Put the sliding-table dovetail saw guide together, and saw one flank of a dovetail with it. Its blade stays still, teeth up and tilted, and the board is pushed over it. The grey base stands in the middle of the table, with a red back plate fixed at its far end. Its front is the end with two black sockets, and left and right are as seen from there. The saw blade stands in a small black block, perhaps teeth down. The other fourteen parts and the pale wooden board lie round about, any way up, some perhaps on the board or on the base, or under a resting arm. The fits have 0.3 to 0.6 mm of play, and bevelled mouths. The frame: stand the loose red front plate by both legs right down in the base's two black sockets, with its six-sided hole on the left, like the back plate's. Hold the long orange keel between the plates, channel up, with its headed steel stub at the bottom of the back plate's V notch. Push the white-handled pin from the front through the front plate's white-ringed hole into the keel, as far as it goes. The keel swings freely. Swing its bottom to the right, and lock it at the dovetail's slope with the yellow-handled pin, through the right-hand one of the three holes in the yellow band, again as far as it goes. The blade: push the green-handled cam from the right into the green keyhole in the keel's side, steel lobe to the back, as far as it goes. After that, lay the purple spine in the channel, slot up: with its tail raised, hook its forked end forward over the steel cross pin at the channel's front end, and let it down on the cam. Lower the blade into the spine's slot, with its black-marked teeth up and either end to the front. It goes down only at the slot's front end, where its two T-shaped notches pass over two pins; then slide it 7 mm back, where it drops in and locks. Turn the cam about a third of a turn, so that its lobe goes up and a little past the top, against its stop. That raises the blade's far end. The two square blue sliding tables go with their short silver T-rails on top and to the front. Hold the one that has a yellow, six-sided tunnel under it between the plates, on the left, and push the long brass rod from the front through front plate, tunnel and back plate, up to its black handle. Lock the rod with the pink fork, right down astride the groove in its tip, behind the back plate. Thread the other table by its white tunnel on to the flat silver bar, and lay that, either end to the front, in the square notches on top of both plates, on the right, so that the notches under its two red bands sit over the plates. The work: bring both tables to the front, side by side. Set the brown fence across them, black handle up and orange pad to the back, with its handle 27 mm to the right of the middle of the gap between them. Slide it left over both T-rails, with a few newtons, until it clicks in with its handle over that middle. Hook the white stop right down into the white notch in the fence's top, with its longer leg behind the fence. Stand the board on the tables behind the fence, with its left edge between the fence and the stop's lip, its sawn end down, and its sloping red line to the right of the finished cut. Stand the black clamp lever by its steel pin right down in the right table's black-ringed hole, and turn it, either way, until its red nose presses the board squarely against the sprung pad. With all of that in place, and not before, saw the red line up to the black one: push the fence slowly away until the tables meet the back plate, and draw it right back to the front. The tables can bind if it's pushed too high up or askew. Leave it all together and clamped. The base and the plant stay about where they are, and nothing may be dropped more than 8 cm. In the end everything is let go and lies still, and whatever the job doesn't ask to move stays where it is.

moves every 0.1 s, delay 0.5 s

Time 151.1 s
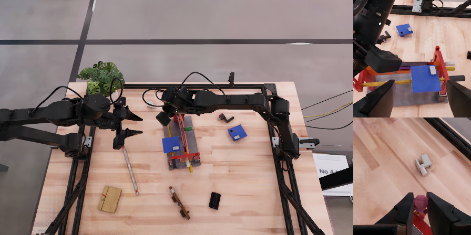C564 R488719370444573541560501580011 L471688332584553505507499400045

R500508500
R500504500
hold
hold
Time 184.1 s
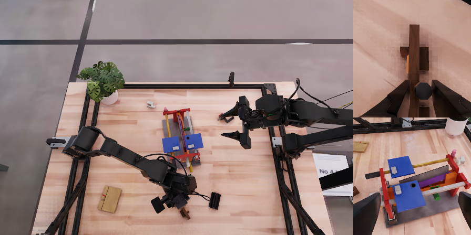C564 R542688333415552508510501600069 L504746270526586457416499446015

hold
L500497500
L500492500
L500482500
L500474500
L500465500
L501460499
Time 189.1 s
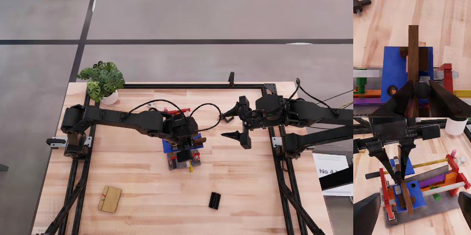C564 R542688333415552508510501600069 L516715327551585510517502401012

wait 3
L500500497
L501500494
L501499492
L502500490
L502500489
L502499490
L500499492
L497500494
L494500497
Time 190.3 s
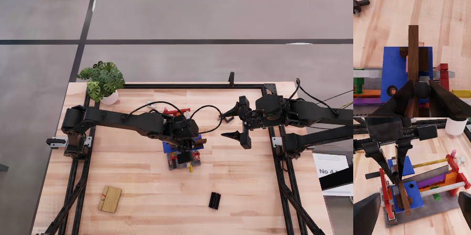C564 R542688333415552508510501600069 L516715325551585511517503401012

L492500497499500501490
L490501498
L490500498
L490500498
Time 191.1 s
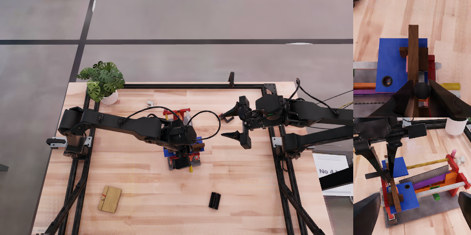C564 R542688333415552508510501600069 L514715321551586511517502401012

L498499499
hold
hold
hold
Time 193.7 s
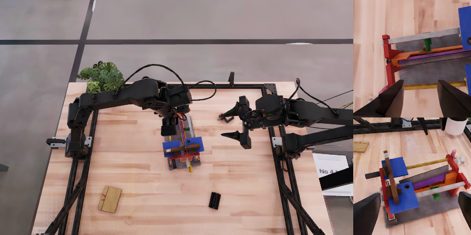C564 R542688333415552508510501600069 L500699350526594521502522402030

L471545541494507516500
L471551531492506516500
L477553514493504514500
L484549502494502511500
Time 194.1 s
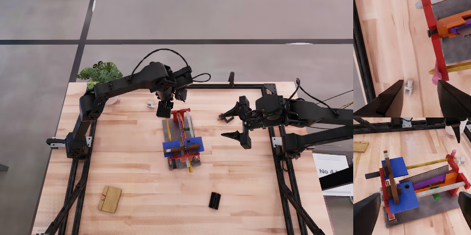C564 R542688333415552508510501600069 L493711371508597522487523403030

L491534497496500507500
L494522498498500504500
L498509500
L500503501
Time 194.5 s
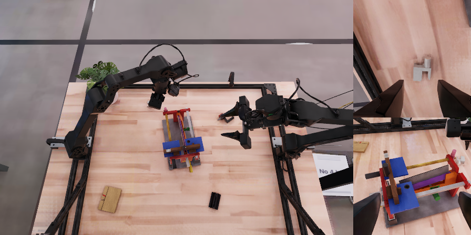C564 R542688333415552508510501600069 L479731388484598512473507404030

hold
L501499501
hold
hold
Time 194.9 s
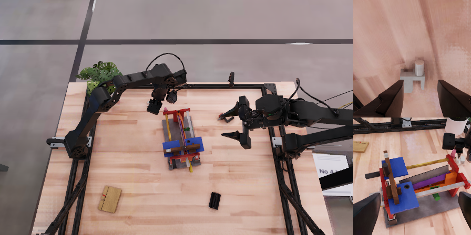C564 R542688333415552508510501600069 L475744387475597507472499404030

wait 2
L497509501
L494519501501498500500
L493525501
L494525502
L496518501
L497511501
L498505500
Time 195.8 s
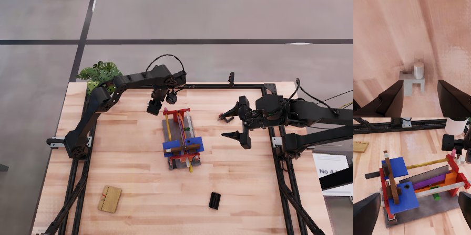C564 R542688333415552508510501600069 L474746387475597507472500404030

L500502500
hold
hold
hold
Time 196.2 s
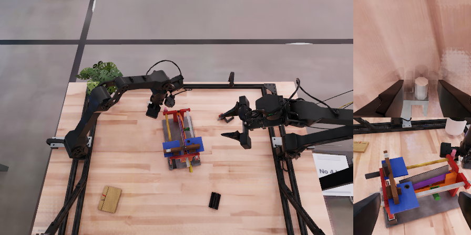C564 R542688333415552508510501600069 L472755388475597508474501403030

hold
hold
hold
hold
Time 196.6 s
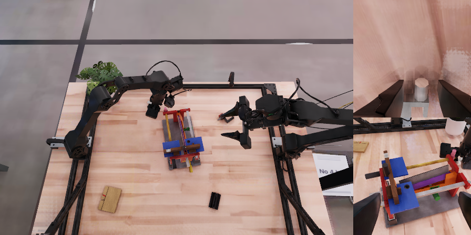C564 R542688333415552508510501600069 L472755388475597507474501403030

hold
L500500500500500500471
L500500500500500500471
L499500500500500500483
L500500500500500500491
L500500499500500500491
L500500500500500500491
hold
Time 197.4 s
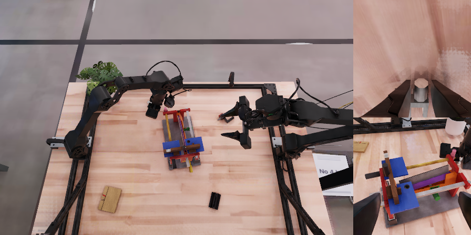C564 R542688333415552508510501600069 L472755388475597507474501404014

hold
L500496500
L500492500
L500483500
L500476500
L502468501501500498491
L503464502502500497491
L509452498505500493491
L513442495508499490491
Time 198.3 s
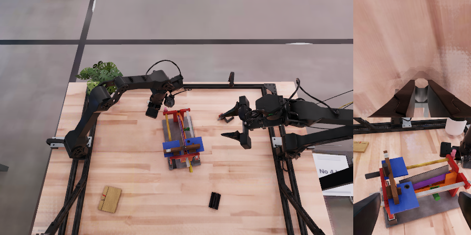C564 R542688333415552508510501600069 L472753388475597507474501404011

L524443482512499482491
L533449472515498477491
L537457461514498473491
L535461457512498471491
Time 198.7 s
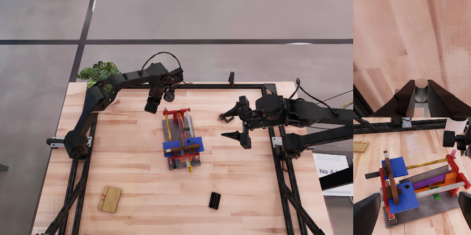C564 R542688333415552508510501600069 L473740388478597509473503404011

L530464452508498468491
L526464448506498467491
L519464445501498466491
L513464444498498466491
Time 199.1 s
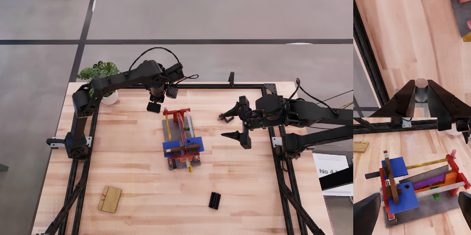C564 R542688333415552508510501600069 L484719380503597526479526406011

L506465442493500464491
L501466441490501463491
L492473440485503463491
L487477438481504463491
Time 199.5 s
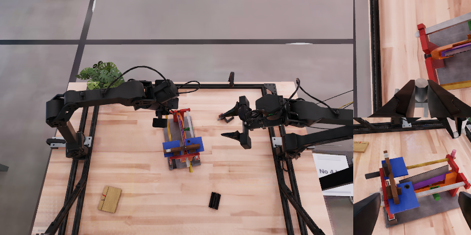C564 R542688333415552508510501600069 L495704360542583537497542409011

L489503453481504470491
L494527465484504478491
L499540484492502489491
L502540495497501496491
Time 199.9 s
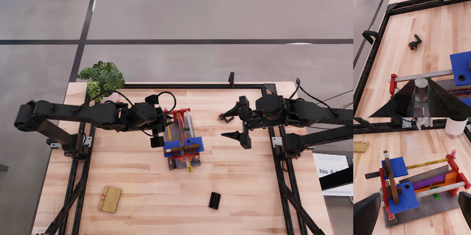C564 R542688333415552508510501600069 L497690337578555530516529406011

L502531501
L501520500
L500510499
L500507500
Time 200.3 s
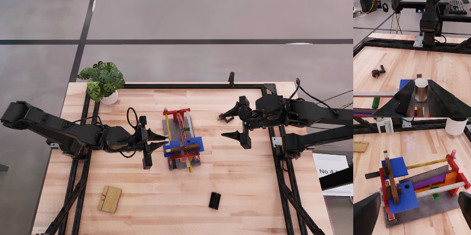C564 R542688333415552508510501600069 L494694319595528517517501401011

L500503500
hold
hold
hold
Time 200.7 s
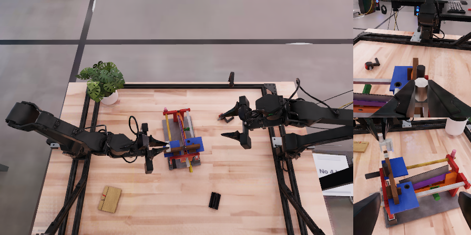C564 R542688333415552508510501600069 L494704319595526517517499402011

hold
hold
hold
L500502500
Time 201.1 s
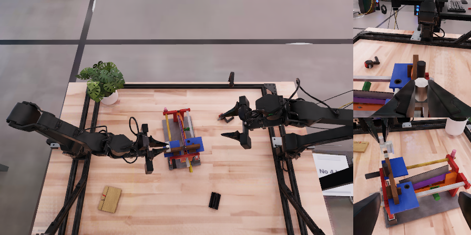C564 R542688333415552508510501600069 L494706319595526517517499402011

L500503500501501500491
L500504500
L500505500
L500504500
L500505500
L500505500
L500505500
L500503500
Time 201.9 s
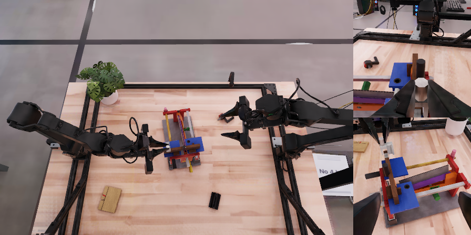C564 R542688333415552508510501600069 L494707319595526516516500401011

L499504500
L500505500
L500505500
L500504500
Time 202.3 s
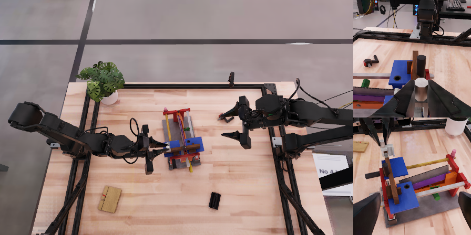C564 R542688333415552508510501600069 L494708319595526516516500401011

L499504500
L500504500
L500505500
L500505500
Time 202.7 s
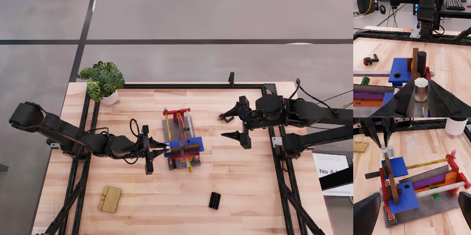C564 R542688333415552508510501600069 L494710319595526516516500401011

L500505500
L500504500
L500504499
L500504499
